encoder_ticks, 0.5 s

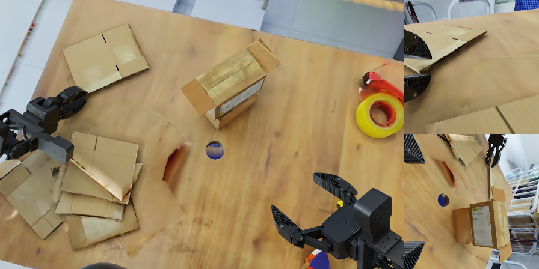R joints 11 -91 39 -135 -58 -1 -2, 292 -149 205, 44 68 -59, 77 -62 -14, 105. L joints -8 67 -54 -81 -27 -1 12, 424 408 28, 75 -24 -61, -59 18 -79, 22. Camera 163 -2 906, 27 7 -96, 26 -97 0
2169,1016,2492,511,1392,2039,2021,105,1952,2812,1428,1128,1744,2031,2186,22

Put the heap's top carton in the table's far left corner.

2169,1016,2492,511,1392,2039,2021,105,1999,2880,1428,1050,1772,2063,2219,27
